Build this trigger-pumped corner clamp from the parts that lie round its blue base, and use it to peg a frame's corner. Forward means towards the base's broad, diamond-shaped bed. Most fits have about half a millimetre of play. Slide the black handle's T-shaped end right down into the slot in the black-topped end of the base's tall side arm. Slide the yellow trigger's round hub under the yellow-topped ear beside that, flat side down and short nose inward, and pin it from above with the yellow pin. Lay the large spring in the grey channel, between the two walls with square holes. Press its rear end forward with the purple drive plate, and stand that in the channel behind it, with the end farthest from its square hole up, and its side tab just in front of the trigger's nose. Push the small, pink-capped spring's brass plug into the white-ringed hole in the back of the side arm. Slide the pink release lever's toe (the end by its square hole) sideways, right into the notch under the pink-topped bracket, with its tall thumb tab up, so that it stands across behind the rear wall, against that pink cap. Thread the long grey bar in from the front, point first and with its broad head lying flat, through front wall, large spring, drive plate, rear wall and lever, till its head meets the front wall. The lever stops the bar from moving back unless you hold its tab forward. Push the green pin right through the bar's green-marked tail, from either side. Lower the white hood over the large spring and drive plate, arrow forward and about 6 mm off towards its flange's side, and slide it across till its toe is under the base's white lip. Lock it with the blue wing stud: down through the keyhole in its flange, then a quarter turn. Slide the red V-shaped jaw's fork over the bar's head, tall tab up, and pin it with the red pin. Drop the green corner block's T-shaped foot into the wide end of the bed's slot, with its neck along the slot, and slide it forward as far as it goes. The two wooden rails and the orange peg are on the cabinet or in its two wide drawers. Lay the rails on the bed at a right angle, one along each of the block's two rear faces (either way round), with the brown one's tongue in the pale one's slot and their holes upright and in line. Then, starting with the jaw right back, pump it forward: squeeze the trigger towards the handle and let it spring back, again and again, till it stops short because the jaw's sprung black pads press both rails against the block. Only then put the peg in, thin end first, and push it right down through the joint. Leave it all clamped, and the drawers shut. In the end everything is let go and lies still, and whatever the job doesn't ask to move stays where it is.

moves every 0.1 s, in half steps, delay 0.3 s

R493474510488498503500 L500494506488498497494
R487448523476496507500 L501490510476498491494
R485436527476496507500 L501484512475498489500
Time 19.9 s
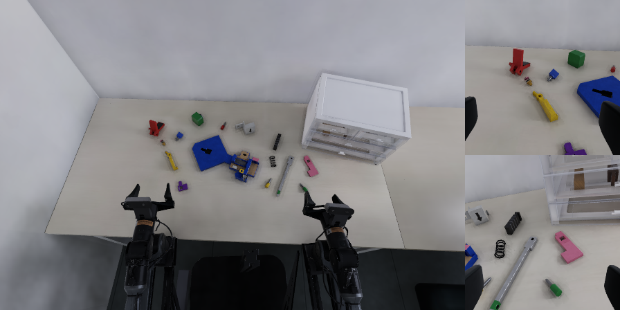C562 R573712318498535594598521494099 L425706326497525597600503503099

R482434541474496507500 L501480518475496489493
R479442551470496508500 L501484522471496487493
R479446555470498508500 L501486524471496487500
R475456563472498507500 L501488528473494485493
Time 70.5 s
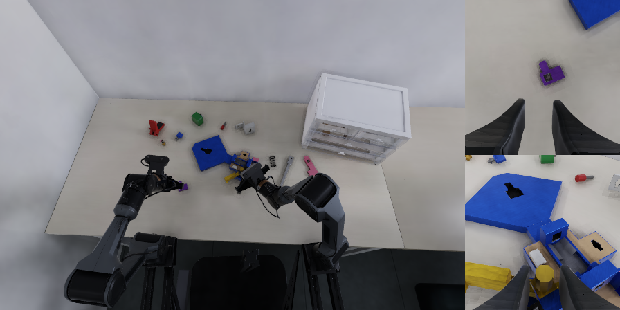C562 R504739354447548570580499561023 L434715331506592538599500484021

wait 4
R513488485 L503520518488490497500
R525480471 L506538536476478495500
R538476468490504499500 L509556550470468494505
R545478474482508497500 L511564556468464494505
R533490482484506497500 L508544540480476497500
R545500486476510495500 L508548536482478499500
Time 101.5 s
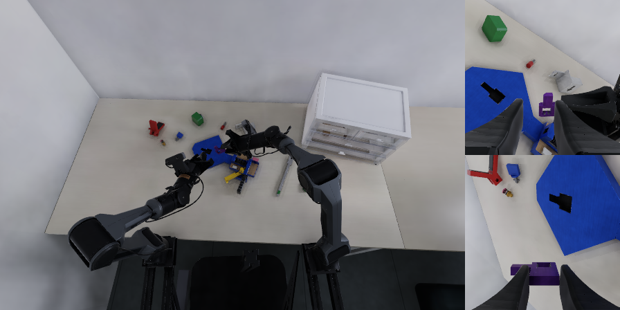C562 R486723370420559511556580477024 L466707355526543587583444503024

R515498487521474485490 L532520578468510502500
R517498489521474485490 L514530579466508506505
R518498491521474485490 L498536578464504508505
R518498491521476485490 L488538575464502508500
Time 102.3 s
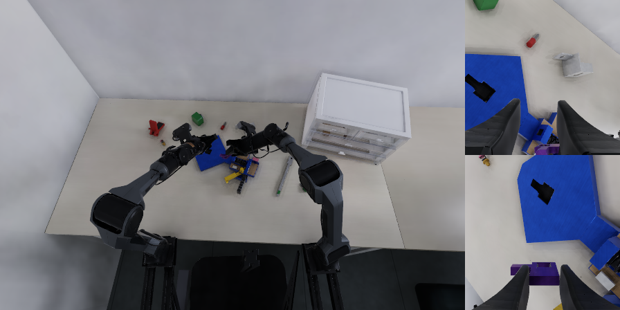C562 R492726366430571505571569514024 L471712375534568565582445515029

R522498497519476483490 L434548547469490512500
R524498497519476485490 L430548544469488512500
R516494497515482489490 L449534529476492509500
R518494499515482489490 L447534523478490509506
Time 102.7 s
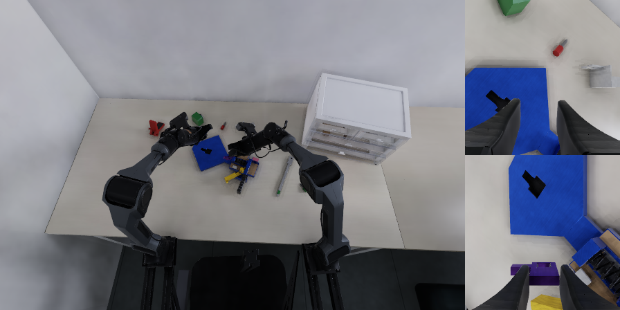C562 R495727366436577504574560530024 L463718385527580553585454526029

R520496499515482487490 L437536523477488511506
R524496501517478483490 L423540528475486511500
R518494501513484487490 L439532519480490509500
R518494501513484487490 L437532513480488509500
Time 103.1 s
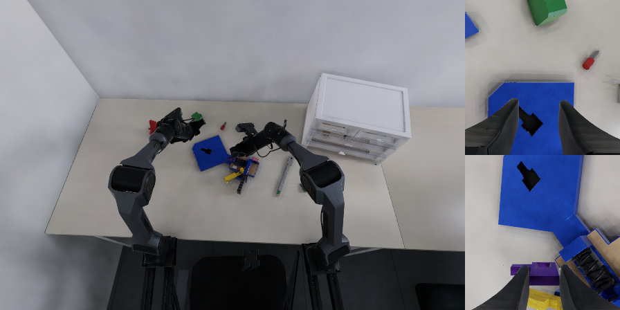C562 R498728366441581503574552542024 L455724390521587544586462535033

R522494503515482487490 L430534512477486511500
R526494503517478485490 L419538514475484513500
R518494503513482487490 L434530507481488511500
R518492503513482487490 L432528503481486511500
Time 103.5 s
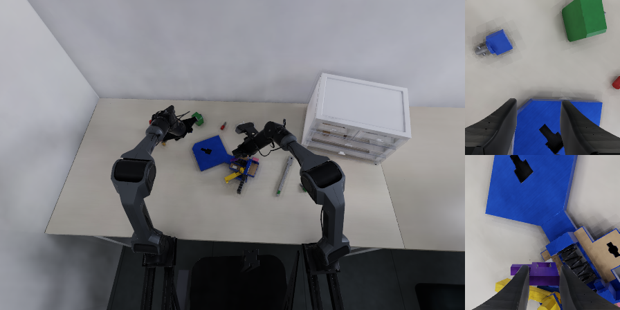C562 R501729366446584504574545550024 L446728394515592537585469542034

R520492503513480485490 L426530502479484511500
R524494503515478483490 L414534502475480513500
R518492501511484487490 L432526499480484509500
R514492501511484489490 L434526493480484509505
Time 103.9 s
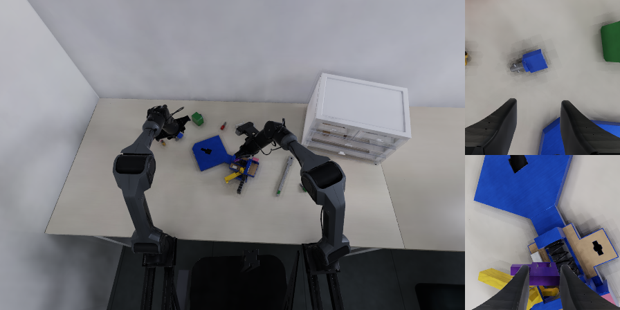C562 R504729366452587504571536560024 L436733396507596529584478550034

R510490499511484489490 L436522493482484509505
R510492499511482489490 L436522493483484511500
R510490499511484489490 L437522491482486509500
R508490502510486492490 L447518491484488509500
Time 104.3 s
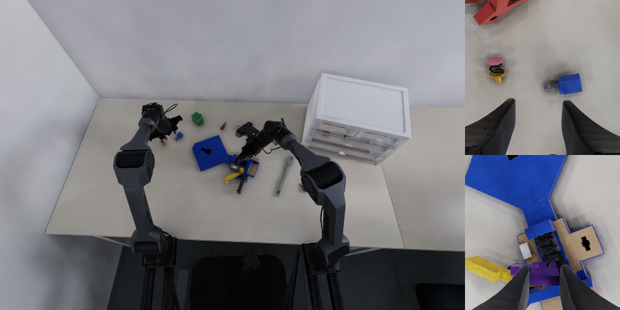C562 R507730366457590505567528569024 L425737396501598520580488558037

R506490502508492494490 L464514492488490505500
R506490498511482489490 L476508493492492504500
R508492494515472483490 L486506495494494502500
R506490492519464477490 L488504495496496502500
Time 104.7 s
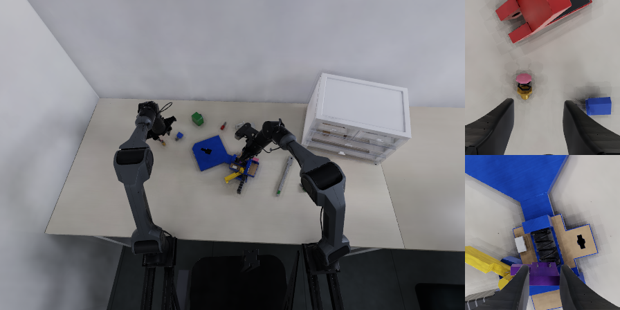C562 R508730366462592506562521576024 L416740396495599512577496564039

R504488492521462477490 L490504495
R504494496517472481490 L490504495
R504502498511480487490 L490504495
R504506502508486492490 L492502496
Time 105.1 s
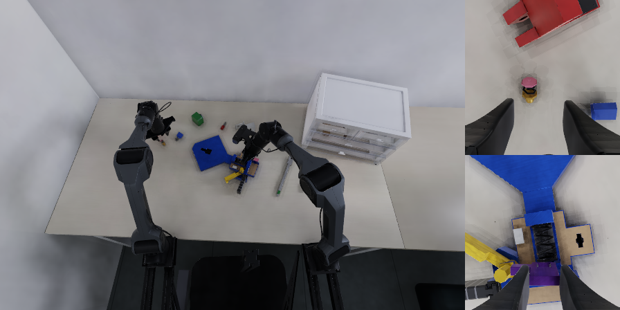C562 R509730365469595507551511585024 L415740396494599511576497565039

R506510502508488492490 L496500498
R506512500506492494490
R506510502504496496490
R504508502
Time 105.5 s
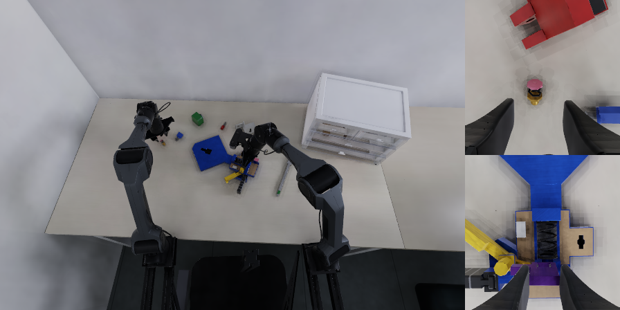C562 R508730364474596508541503591024 L414740396493599510575499566039

R504506504
R504506504
R504506504
R504504502
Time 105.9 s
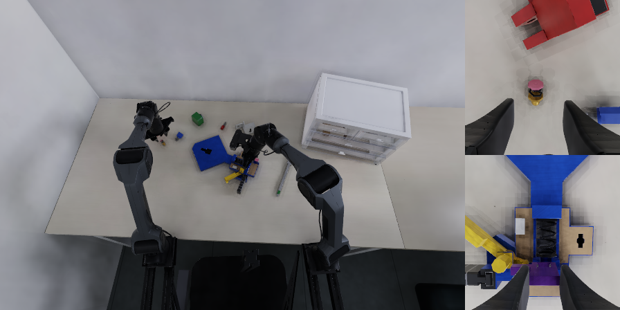C562 R509731364475597509538502592024 L414740396493599510575499566039

R502504502
hold
hold
hold
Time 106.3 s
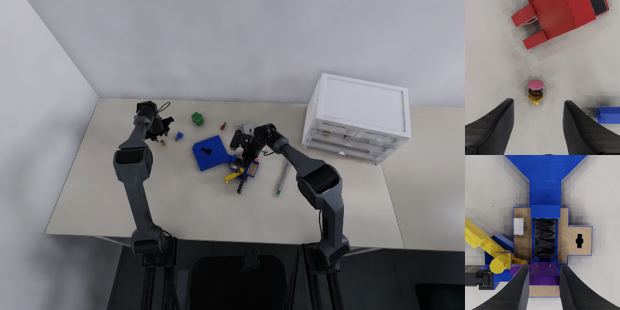C562 R509731364476597509538501592024 L414740396493599510575499566039

hold
R500506500
R500510500
R500514500
R500518500
R500520500
R500520500
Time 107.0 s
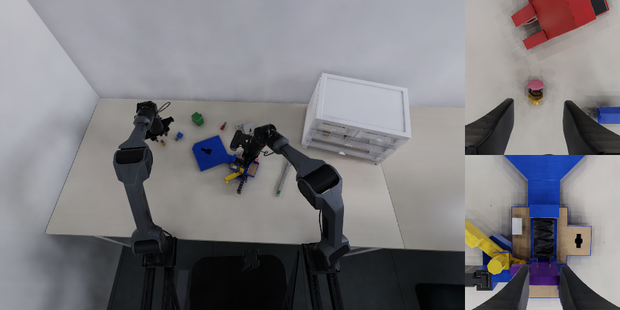C562 R509732364476597510538500592024 L414740396493599510575499566039

R500514500
R500508498
hold
hold
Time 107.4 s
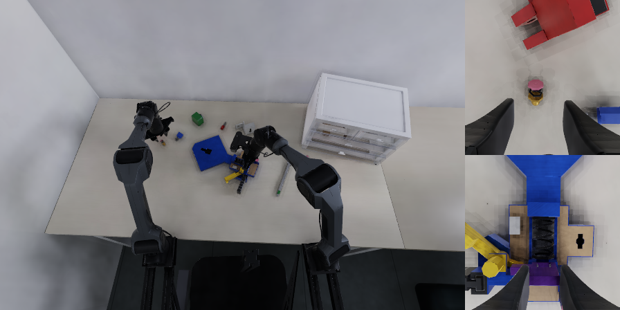C562 R510735364476597510538500592024 L414740396493599510575499566039

hold
hold
R494500502
R490500503
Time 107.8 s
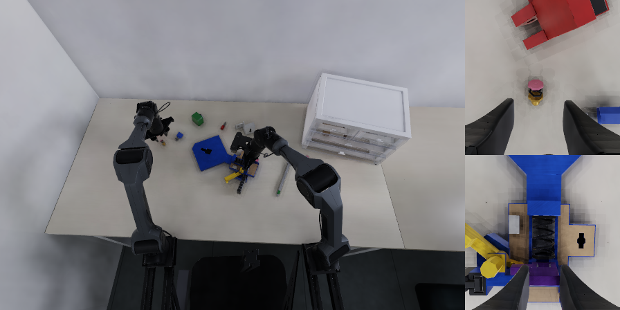C562 R510735364476597510538500592024 L414740396493599510575499566039

R486498505
R484496507
R488496505
R490496505
R490496505
R490496505
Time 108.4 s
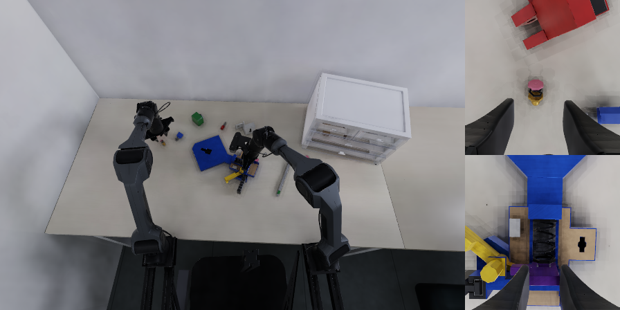C562 R509736364477597509537500593024 L414740396493599510575499566039

R490496505
R490496503
R492496502
R492498502
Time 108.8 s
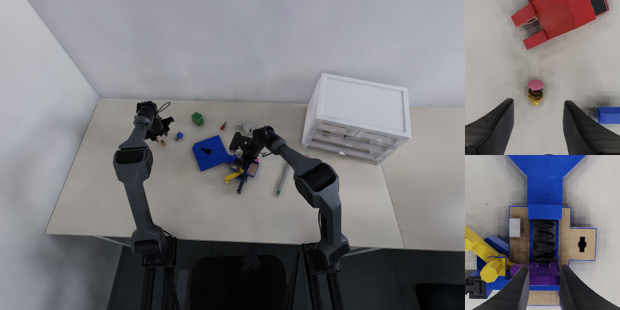C562 R509736364477597509537500593024 L414740396493599510575499566039

R494498502
R494496502
R496496502
R498498502
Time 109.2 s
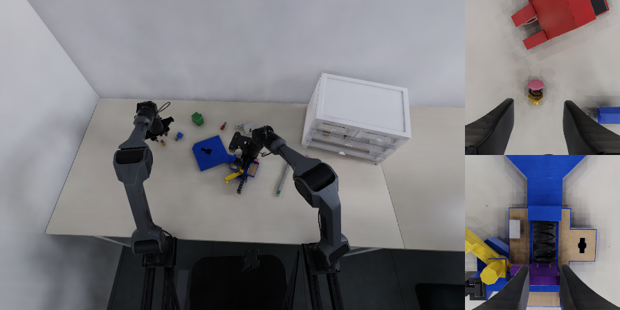C562 R508736364477597509538500593024 L414740396493599510575499566039

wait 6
R498498502
R496498502
R496500502
R496500502
R496500502
R496500502
R496500502
hold
hold
hold
R498504500
R500508500
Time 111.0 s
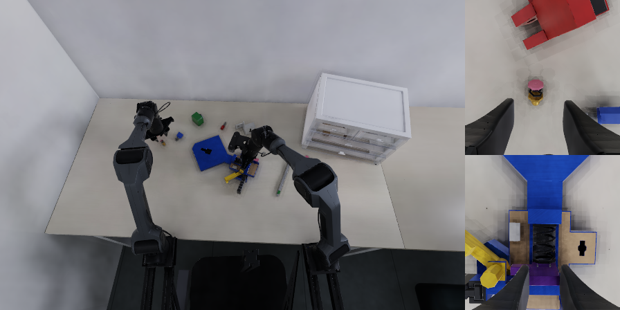C562 R508736365477597509538500593024 L414740396493599510575499566039

R500512500
R500516500
R502520500
R502520498
R502522496
R502522496
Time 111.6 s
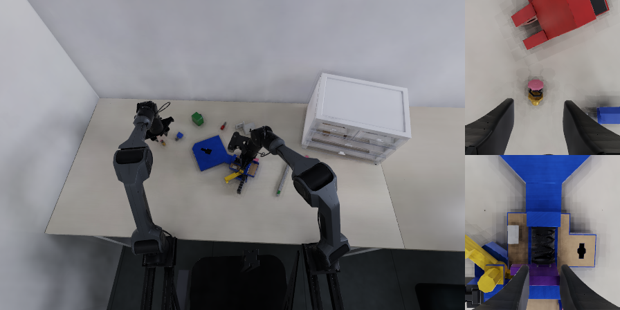C562 R507737365477597510538500593024 L414740396493599510575499566039

R502518496
R504516494
R504516494
R504516494
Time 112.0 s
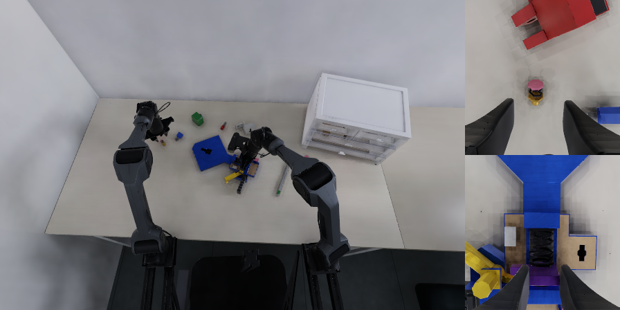C562 R507738366476597510538500592024 L414740396493599510575499566039

R504516494
R504514494
R504516494
R504516494
R504518494
R504520494
R504522494
R504526494
R504528494
R506530494
R506524496
R506520496
R506520496
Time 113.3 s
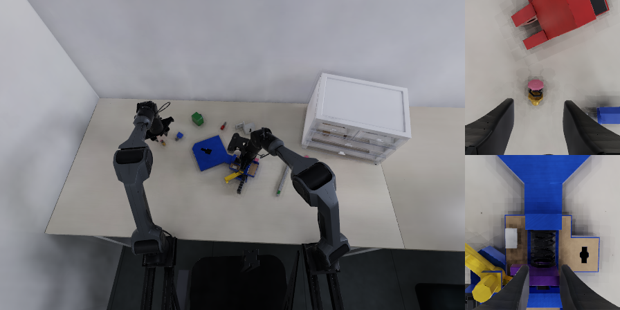C562 R507739365476596510539500592024 L414740396493599510575499566039

R506520496
R506520496
R506520496
R506520496
R506520496
R504512498500500498514
R500502498500500500500
R502502498498500500505
R514506491494500496500
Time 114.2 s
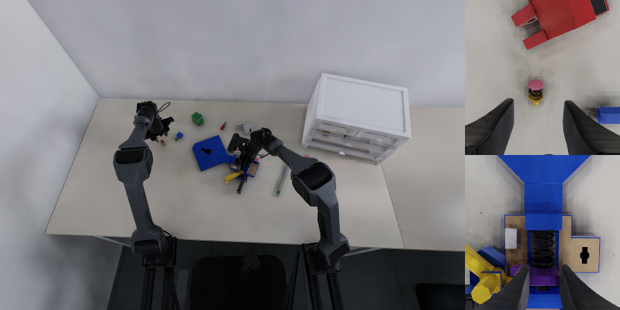C562 R506739366476596511539500592026 L414740396493599510575499566039

R519508489494500494500
R521512489494500492500
R521512489494500492500
R523512489494500492500
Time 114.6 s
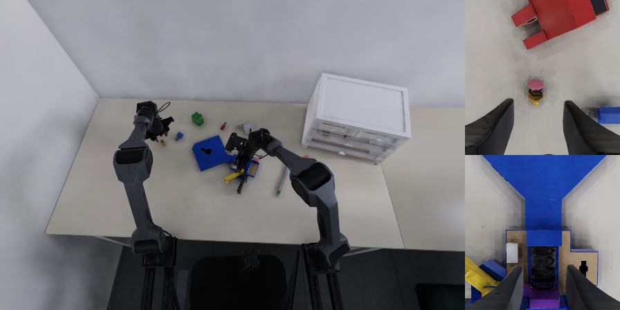C562 R503739366473595513539498592034 L414740396493599510575499566039

R521510489494498494500
R519510489494500494500
R516508491494500496500
R510506494
R506502496
hold
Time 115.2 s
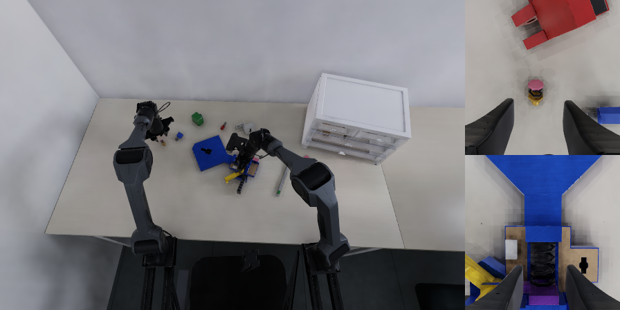C562 R505739366474596512539499592033 L414740396493599510575499566039

hold
hold
hold
L496518502
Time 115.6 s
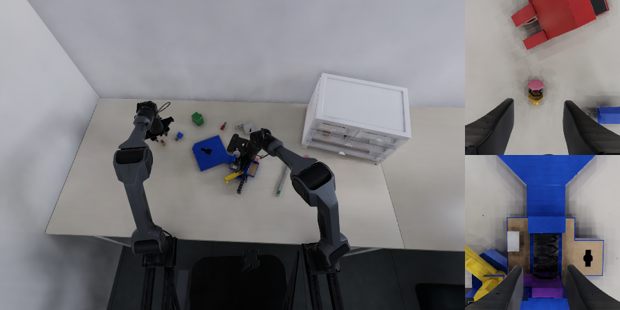C562 R506740365475596510539500592033 L414740396493599510575499566039

L492532502
L492536500
L492538500
L494534500
L494532500
L494524500
L494522500
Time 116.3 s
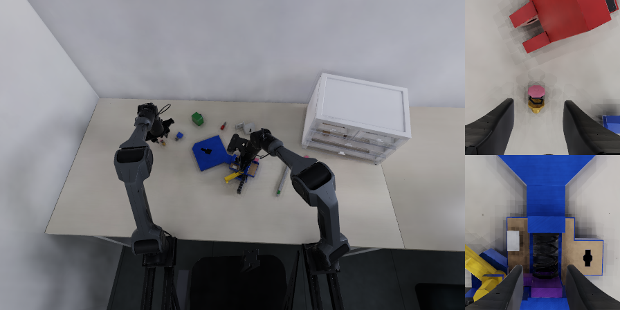C562 R506740365475596510539500592033 L413745396493599509575499566039

L494524500
L496526500
L496526500
L496520498
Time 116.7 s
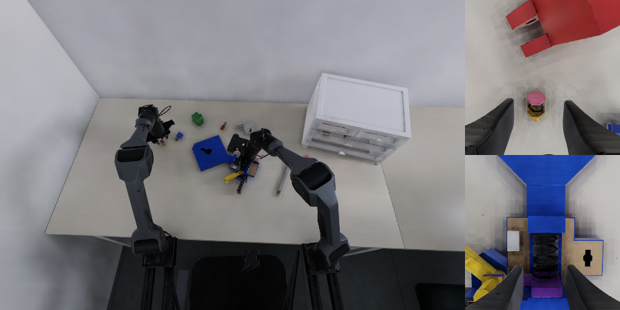C562 R506740365475596510539500592033 L413747396493599509575499566039

L496514498
L496510496
L496510496
L496510498
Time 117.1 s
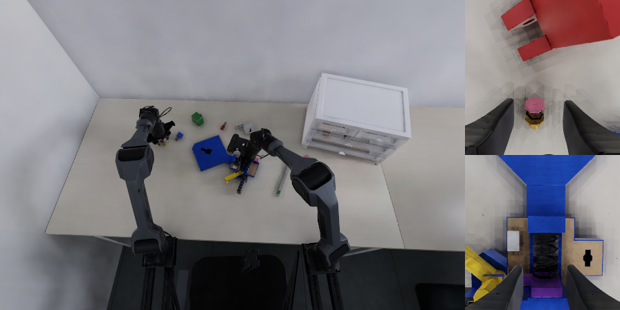C562 R506740365475596510539500592033 L413750397493599509575499566039

L496508498
L496506498
L498504498
hold
hold
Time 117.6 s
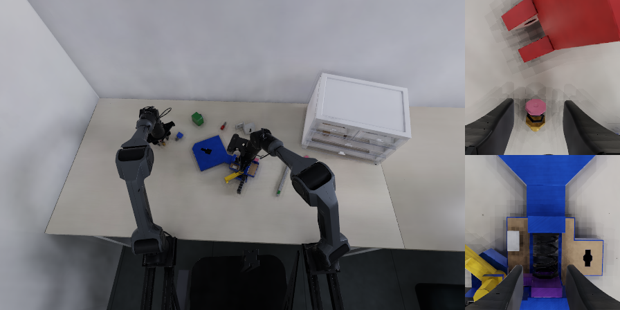C562 R506740365475596510539500592033 L413751396493599509575499566039

hold
L500500500500498500468
L500500500500498500468
L500500500500498500482
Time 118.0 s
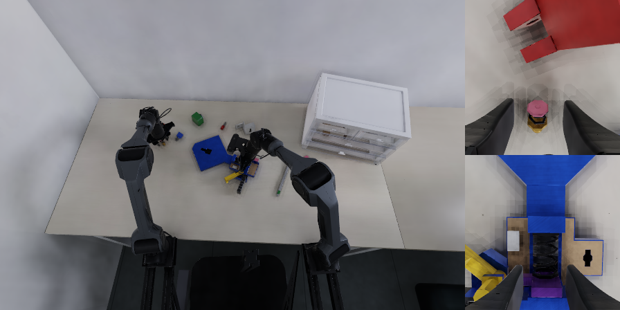C562 R506740365475596510539500592033 L412751396493599509575499566039

L500500500500500500493
L500500500500500500493
L500500500500500500493
hold
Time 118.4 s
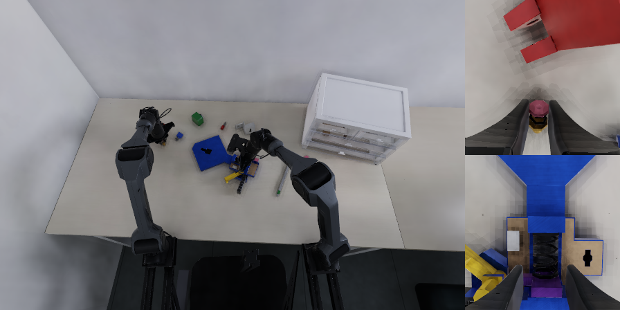C562 R506740365475596510539500592033 L412751396493599509575499566015

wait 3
R508478498 L502478500
R516458495 L504456498
R535446488502504500500 L520450501500510502490
R553444481502508500500 L538444508500520504490
R549460483502508500500 L539454512502520504490
R557470479500510500500 L553464511502526504490
R567478475500514500500 L559470509502530506490
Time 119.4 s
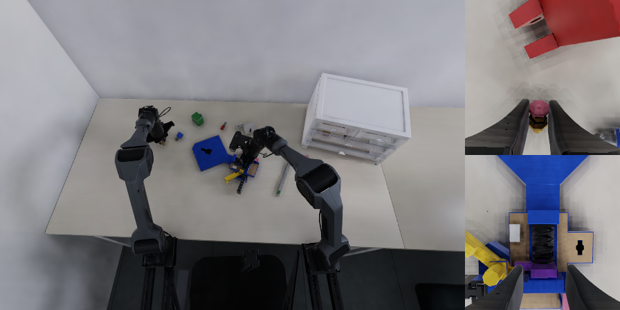C562 R509733364474596512540500592033 L413748396493599508576500565015

R573478472502516500500 L565472509502534506490
R577486484502518500500 L569472511504536506490
R580494496504522502500 L571470508504536506490
R580502502504522502500 L567470509504534506490
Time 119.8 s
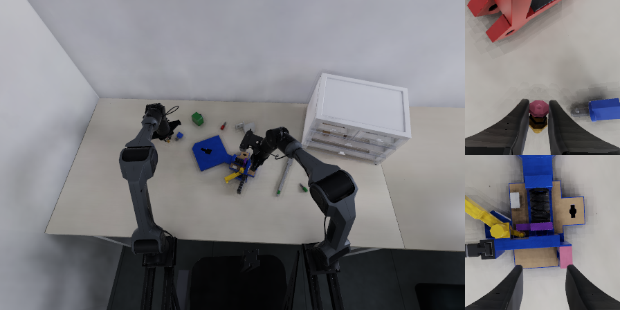C562 R519727360475596513546500589033 L420745397492599509584502554015

R580508504504524502500 L564472507502534506490
R578512504504526502500 L564472505504534506490
R580516506502526502500 L566472503504534506490
R552510507502518502500 L548476502502524504490
